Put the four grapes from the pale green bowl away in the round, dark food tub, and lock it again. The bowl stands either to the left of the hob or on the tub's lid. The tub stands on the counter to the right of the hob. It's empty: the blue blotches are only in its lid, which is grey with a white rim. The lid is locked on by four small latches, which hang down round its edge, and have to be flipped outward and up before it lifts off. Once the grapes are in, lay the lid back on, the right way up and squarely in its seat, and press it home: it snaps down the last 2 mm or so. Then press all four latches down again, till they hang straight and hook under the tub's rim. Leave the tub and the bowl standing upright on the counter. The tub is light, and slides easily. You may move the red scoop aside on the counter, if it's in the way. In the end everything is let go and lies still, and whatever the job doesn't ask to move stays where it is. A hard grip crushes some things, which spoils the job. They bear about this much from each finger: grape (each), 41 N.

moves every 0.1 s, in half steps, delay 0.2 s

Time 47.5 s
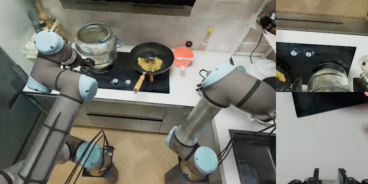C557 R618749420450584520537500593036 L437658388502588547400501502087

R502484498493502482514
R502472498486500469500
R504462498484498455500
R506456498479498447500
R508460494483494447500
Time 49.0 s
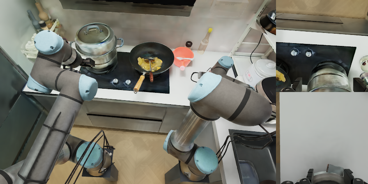C557 R622742413495599513509487599054 L437658388502588547400501502087

R522496455516444461500
R522496455516444461500
R522496455514444461500
R522496455514444461500
R522496455514446461500
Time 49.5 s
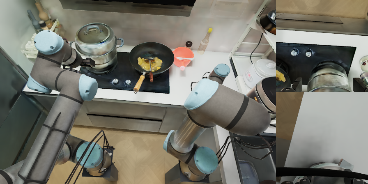C557 R624742407509597522477480595054 L437658388502588547400501502087

R522494457516446461500
R520492457516446461500
R514494467512458469500
R512492469511460471500
R513490471511462473500
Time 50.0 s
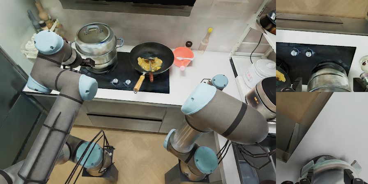C557 R628741401520592534447480583054 L437658388502588547400501502087

R511488473509466476500
R513484471511460471500
R512480469512456469500
R514476467514450465500
R514474465516448463500
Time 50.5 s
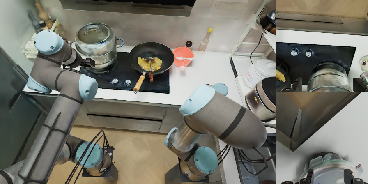C557 R630740396524587544430485569054 L437658388502588547400501502087

R516472465516446461500
R514472465516446461500
R511478473512458469500
R507484482509472480500
R503490490505484488500
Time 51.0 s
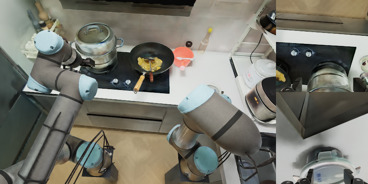C557 R632737391526578557412495547054 L437658388502588547400501502087

R502494494502492494500
R502496496
hold
hold
hold
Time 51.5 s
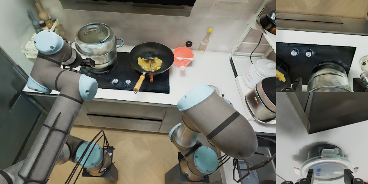C557 R632735390525574562408500538054 L437658388502588547400501502087

hold
hold
hold
R500514502
R500524504
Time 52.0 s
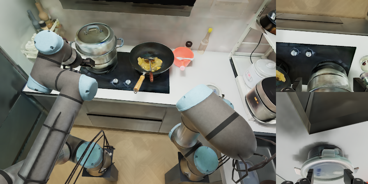C557 R633735389525574562407500538054 L437658388502588547400501502087

R500536506
R500542508
R500546508
R500548508
R500548506
R500548506
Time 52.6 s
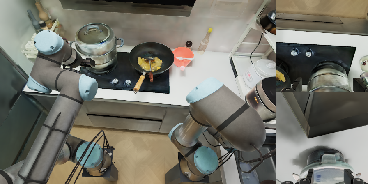C557 R633740390525575562407500538054 L437658388502588547400501502087

R500538504
R500538506
R500540508
R500542508
R503542514
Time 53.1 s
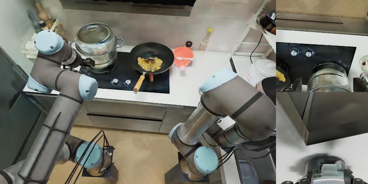C557 R633747391525575562407500538054 L437658388502588547400501502087

R507540518
R509538524
R511538527
R509532524
R507522518
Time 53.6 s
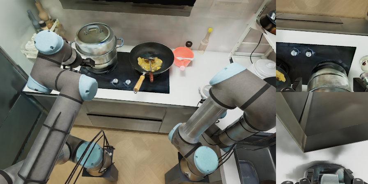C557 R633753393525575562407500538054 L437658388502588547400501502087

R505512512
R502506506500500500460
R502502504500500500460
R500502502500500500460
hold
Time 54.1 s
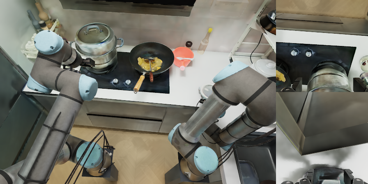C557 R634756395525575562407500538054 L437658388502588547400501502087

R500500500500500500462
R500500500500500500465
R498500496484500505465
R495498490471500512465
R493498484455500518490
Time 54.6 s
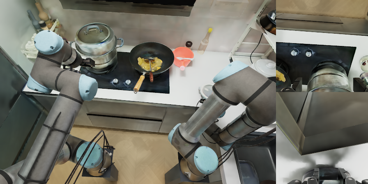C557 R635756396525575561408500538036 L437658388502588547400501502087

R491496480445502523490
R491494478439502525490
R489490477437502525490
R489488477437502525490
R489486477437502525490
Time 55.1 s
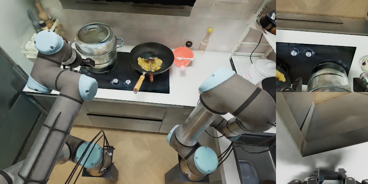C557 R634756394518588543408500538036 L437658388502588547400501502087

R489484477435502527490
R489482479435502527490
R489480479435502527490
R491480480435502527490
R491480482437502527490
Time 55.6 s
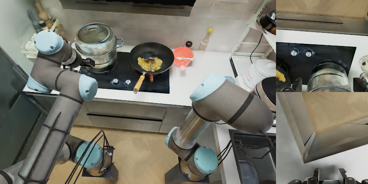C557 R633755391505599511408500540036 L437658388502588547400501502087

R493480484437500527490
R493478484437500527490
R493478486437500527490
R493478488437502527490
R495478490437502527490
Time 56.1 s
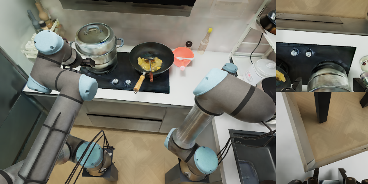C557 R631752389490597478409500540036 L437658388502588547400501502087

R496482492451502521490
R498486494467500514490
R500490496480500507519
R500494498490500505519
R500494498498500502519
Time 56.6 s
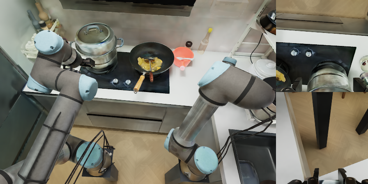C557 R631750388479586453409500541036 L437658388502588547400501502087

R500492498502500500519
R500482500518500493514
R500472502531500486500
R502464504545500480500
R502458506553500477500
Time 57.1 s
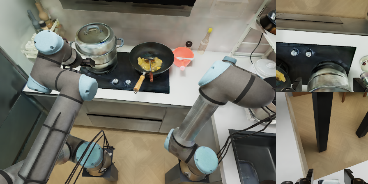C557 R631749387478585452409500541055 L437658388502588547400501502087

R500458508551494479500
R499460512545490482500
R495464520537480488500
R491466526530470492500
R490468533522464495494
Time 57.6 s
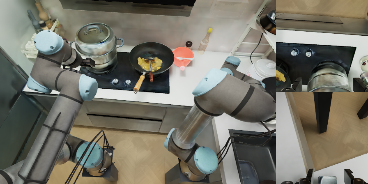C557 R631743388488596473408500539055 L437658388502588547400501502087

R488468535518460497494
R488470537516458499492
R486470539516456499490
R488468541516456499494
R488468541516454499495
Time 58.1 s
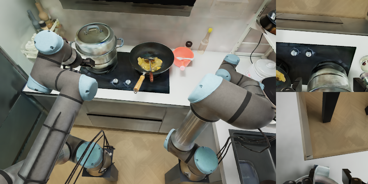C557 R629738393494598483402498522049 L437658388502588547400501502087

R488468541516454499493
R488468541516454499495
R488470539514458499500
R488470539514458499494
R486470539514458499500
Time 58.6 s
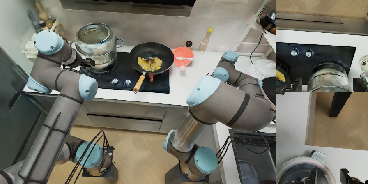C557 R628734399497599489400497498042 L437658388502588547400501502087

R488470537514458499500
R488470537514458499495
R488470537514458499500
R489476529512468497500
R493482520510478497500
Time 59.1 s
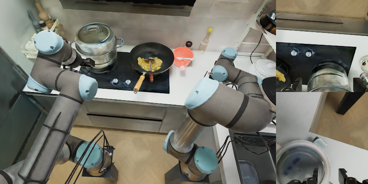C557 R626730404499600495403498476038 L437658388502588547400501502087

R495488512506488498500
R498494508504494500500
R498496504
R500496502
R500498502
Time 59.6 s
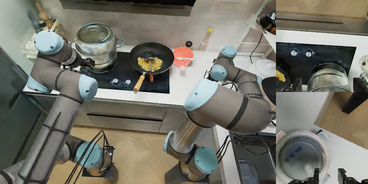C557 R625728407500600499406500465035 L437658388502588547400501502087

hold
hold
hold
hold
hold
